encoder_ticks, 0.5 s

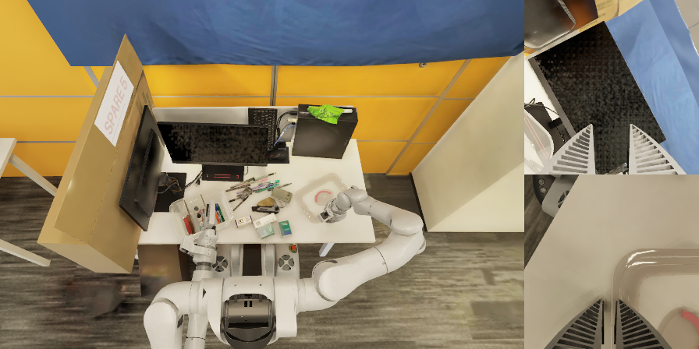R joints 29 -71 -155 -103 -3 1 39, 432 -378 14, 12 6 -99, 86 49 13, 14. L joints 152 -3 12 -148 -51 -5 -7, 392 163 297, 100 -4 0, -2 -46 89, 41. Camera -130 -25 1473, 49 -2 -87, -3 -100 1
2378,1244,290,871,2018,2055,2495,14,3775,2009,2185,361,1473,1989,1971,41

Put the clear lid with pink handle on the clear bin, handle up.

2379,1245,292,871,2020,2054,2495,0,3775,2009,2185,361,1473,1989,1971,42
